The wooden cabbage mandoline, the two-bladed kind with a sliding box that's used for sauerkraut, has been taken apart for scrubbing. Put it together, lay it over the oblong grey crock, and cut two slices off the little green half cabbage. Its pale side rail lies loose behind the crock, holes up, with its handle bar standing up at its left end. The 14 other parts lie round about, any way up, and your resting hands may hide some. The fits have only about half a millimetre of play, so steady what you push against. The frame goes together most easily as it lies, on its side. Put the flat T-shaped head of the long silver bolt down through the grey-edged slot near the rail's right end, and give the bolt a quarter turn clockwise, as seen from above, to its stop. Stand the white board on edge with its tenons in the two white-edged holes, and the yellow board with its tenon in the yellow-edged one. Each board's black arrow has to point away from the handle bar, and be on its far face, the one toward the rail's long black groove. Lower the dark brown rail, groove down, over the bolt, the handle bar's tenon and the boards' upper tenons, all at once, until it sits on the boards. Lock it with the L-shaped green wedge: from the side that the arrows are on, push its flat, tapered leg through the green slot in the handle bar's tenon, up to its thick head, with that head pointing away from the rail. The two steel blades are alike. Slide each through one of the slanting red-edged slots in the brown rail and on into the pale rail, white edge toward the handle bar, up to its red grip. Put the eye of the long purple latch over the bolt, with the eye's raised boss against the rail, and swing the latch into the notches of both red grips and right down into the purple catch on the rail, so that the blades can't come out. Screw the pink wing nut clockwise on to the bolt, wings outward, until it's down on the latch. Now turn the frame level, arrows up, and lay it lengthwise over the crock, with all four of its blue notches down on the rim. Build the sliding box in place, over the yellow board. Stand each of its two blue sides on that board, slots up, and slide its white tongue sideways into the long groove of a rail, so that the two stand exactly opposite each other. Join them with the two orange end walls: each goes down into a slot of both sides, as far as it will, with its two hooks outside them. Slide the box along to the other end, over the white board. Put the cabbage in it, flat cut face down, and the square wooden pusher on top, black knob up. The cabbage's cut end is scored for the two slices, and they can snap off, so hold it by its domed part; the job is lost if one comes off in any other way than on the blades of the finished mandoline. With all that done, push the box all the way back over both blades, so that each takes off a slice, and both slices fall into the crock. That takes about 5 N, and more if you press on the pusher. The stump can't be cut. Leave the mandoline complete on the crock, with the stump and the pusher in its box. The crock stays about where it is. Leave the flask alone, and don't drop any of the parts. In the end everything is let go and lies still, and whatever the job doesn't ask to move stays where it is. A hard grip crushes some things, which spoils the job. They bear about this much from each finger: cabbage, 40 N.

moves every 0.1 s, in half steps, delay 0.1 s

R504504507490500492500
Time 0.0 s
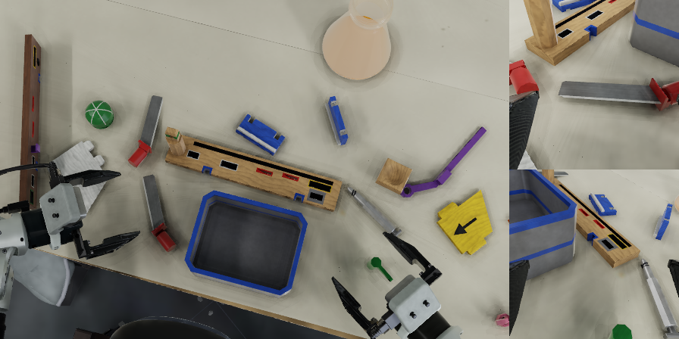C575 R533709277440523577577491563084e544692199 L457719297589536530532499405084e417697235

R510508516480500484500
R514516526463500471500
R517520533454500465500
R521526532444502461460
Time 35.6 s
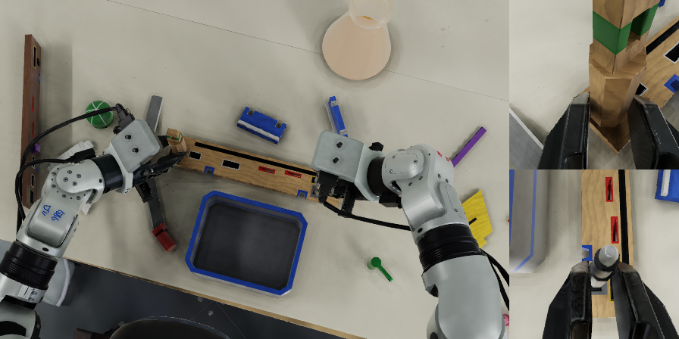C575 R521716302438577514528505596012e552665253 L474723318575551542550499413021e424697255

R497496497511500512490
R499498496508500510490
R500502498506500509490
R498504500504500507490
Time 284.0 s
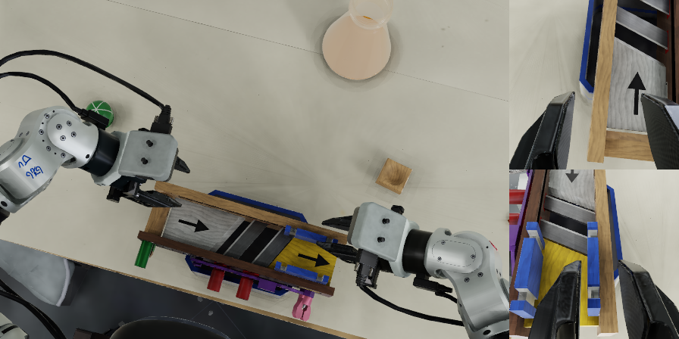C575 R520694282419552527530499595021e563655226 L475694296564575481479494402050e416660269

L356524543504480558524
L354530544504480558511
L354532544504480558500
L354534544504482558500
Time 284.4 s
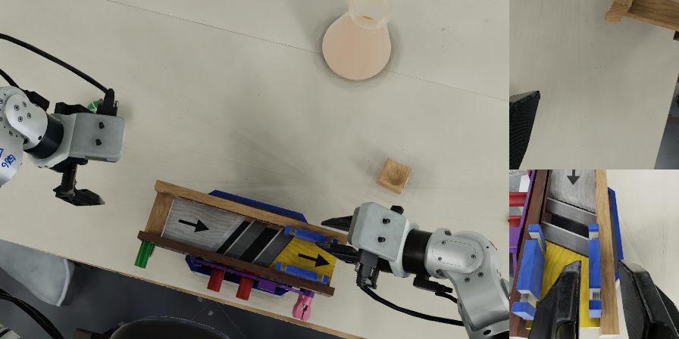C575 R519694281418551526530499595021e563655226 L451699304535593489493490401082e414656266

L352536544504480558500
L354542544504482558500
L357548541504482558500
L365554537505484552500
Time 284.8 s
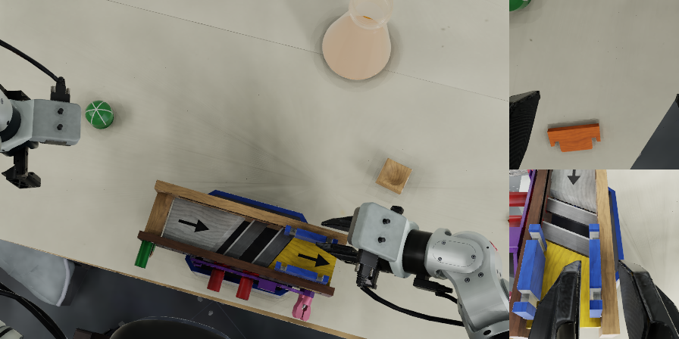C575 R519694281418551526530500595021e563655226 L426706311502600493507493401082e415657268

L372558532504484548500
L407552522503488534500
L433544512501492524500
L460524505501496512500
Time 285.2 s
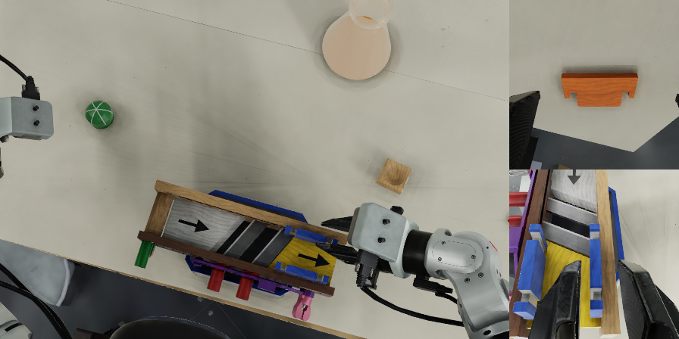C575 R519694281418551526530500595021e563655226 L408717316478597494515497401082e418662272

L478508503501498506500
L488498501
L494500499
L494500499
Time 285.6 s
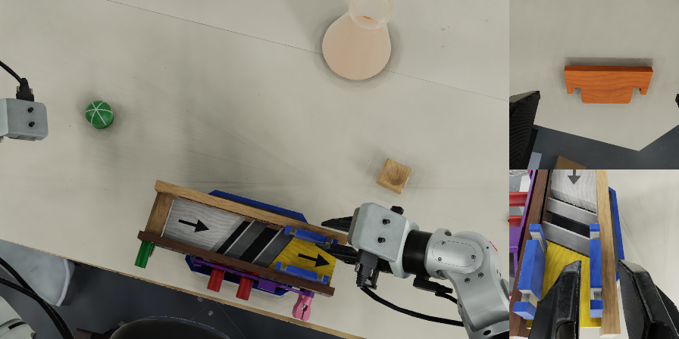C575 R519694281418551526530500595021e563655226 L405719317475597494516498401082e420664273

L494500499
L494498499
hold
hold
hold
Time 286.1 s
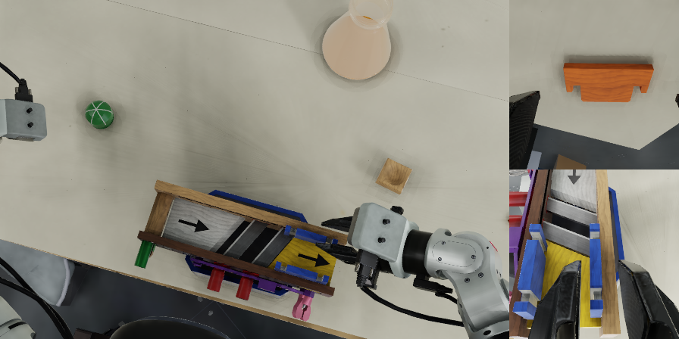C575 R519694281418551526530500595021e563655226 L405719317475597494516498401082e419664273

L496510499502498498500
L493524497
L493530495501498496500
L500528498
L502522502
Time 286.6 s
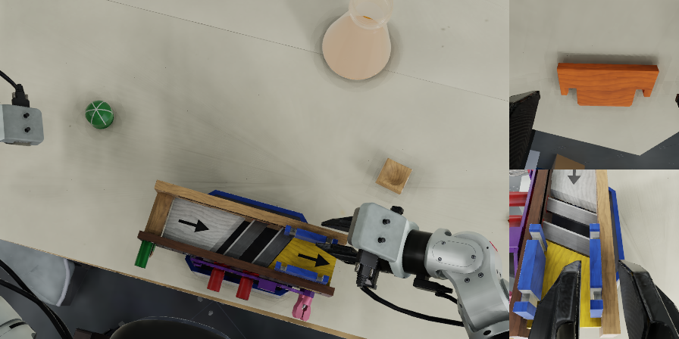C575 R519694281418551526530500595021e563655226 L403723316474596494517498401082e419665272

L502514502
L500514502
L500516500
L500516500
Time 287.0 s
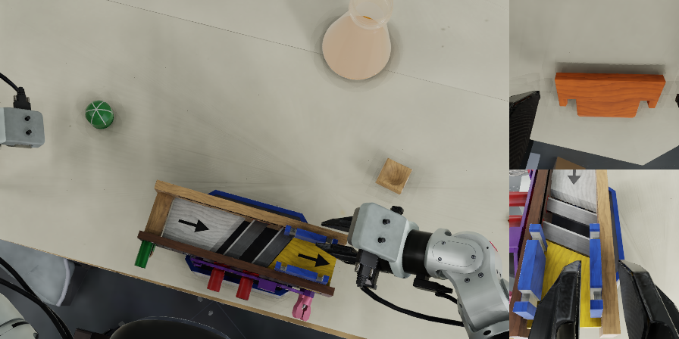C575 R519694281418551526530500595021e563655226 L402725316475597494517499401082e420667273

L502514500
L502514500
L502510498499498496460
L502506500499498496460
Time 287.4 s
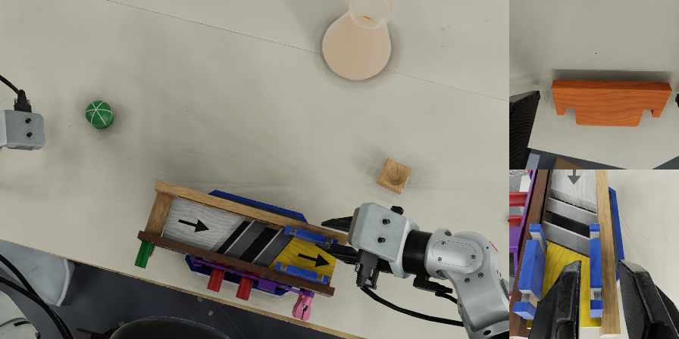C575 R519694281418551526530500595021e563655226 L402727316475597494517499401075e421668273

L504504499500500498460
L504504499500500498460
L506504499500500498460
L504502499500500498460
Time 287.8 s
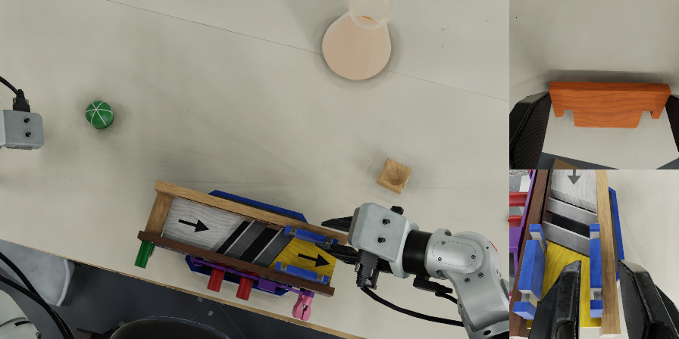C575 R519694281418551526530500595021e563655226 L401728316476597494518499402067e421669273

L506504499
L504504499
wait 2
L504502499
L504502499
L504502499
hold
L502490498
L500478498
L511452496499500496490
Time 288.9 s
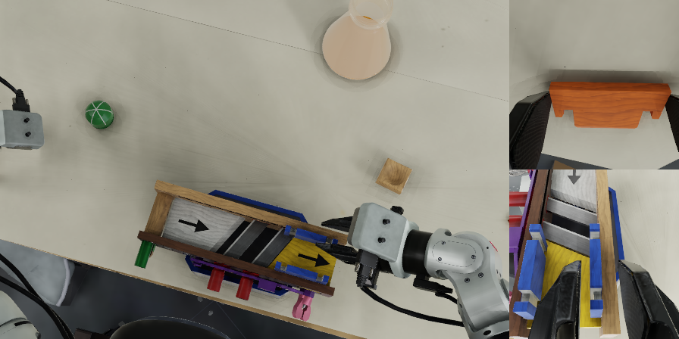C575 R519694281418551526530500595021e563655226 L402728316477597494517498401067e420668273

L517430494501500494490
L553410482502502479490
L592404472500508463490
L621406464500512453490
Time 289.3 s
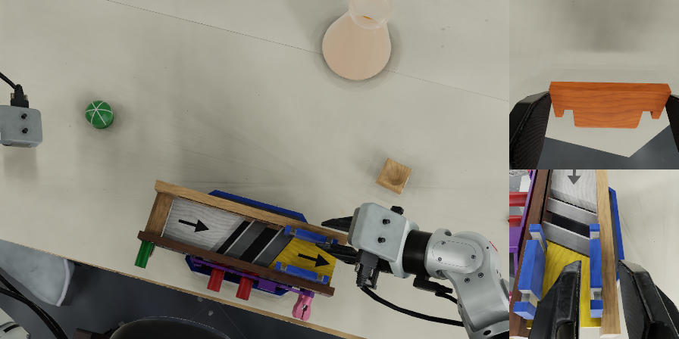C575 R519694281418551526530500595021e563655226 L408716313485599493516495401067e416662269

L633414461501514449490
L639422460500514445490
L638424458500512445490
L640426457500512443490
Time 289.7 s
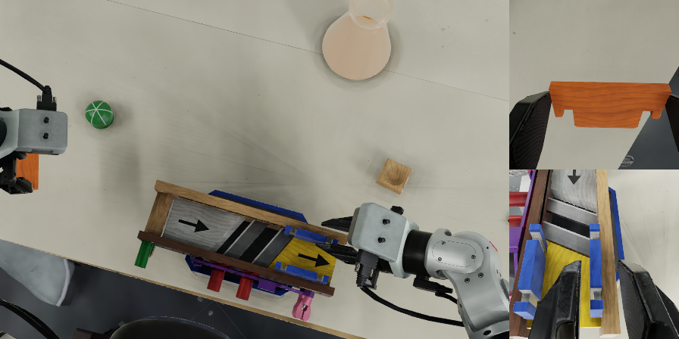C575 R519694281418551526530500595021e563655226 L430703305516598491506489401067e412655263

L640428455502512442490
L640432455502512442490
L641434453502512442490
L643440453499512441490
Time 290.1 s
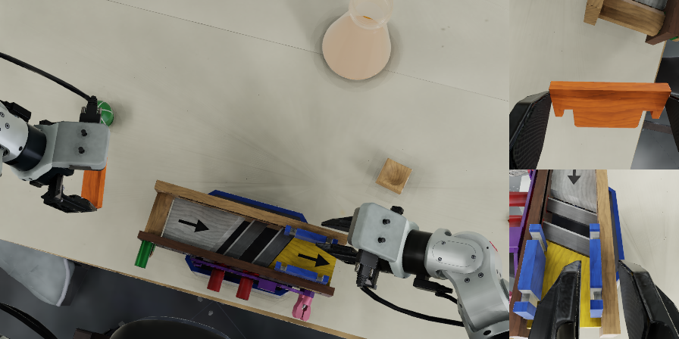C575 R519694281418551526530500595021e563655226 L455693297548587486494487401067e411653262

L643444451499514441490
L643448451499514439490
L643452451501512438490
L644460448501512438490
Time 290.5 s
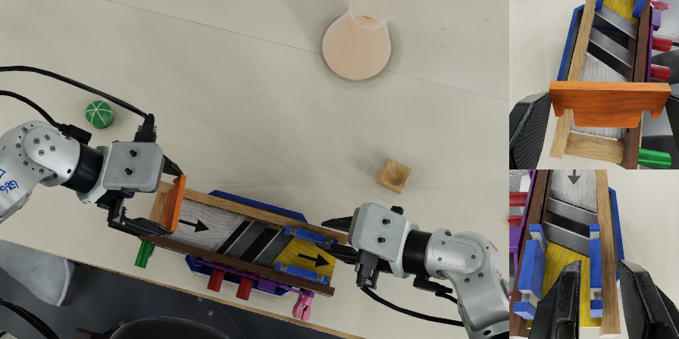C575 R519694281418551526530500595021e563655226 L480685288574564479482489402067e413656265

L644468448501514438490
L624492459503512446490e551588544
L606514469504508454490e556598531
L559522491509500474490
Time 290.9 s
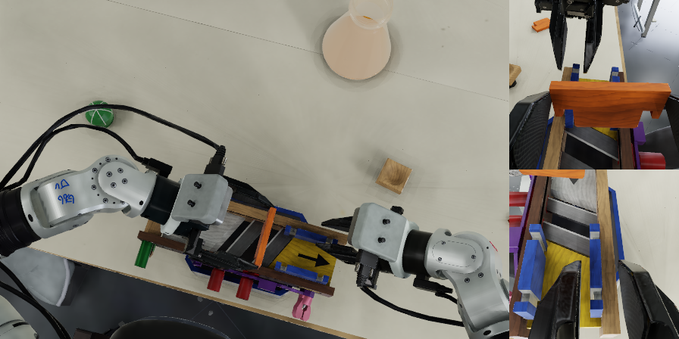C575 R519694281418551526530500595021e563655226 L505684277589533469470492405067e420668273

L528514504513498485490
L504510509510498498490
L503500503508500498490
L501496504506500501490
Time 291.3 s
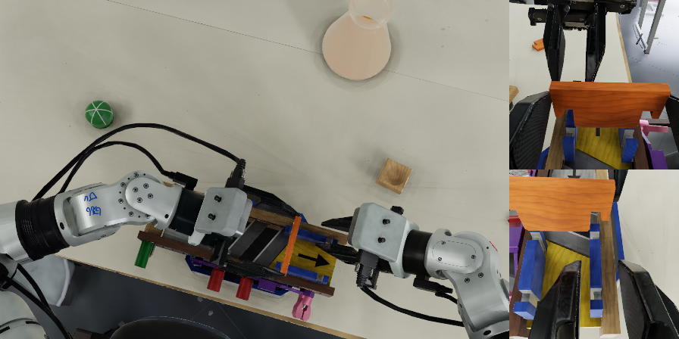C575 R519694281418551526530500595021e563655226 L511687277592526470470497405067e424676273

L501494504506500501490
L500494502506500499490
L500496502506500501490
L500496502
L500496502
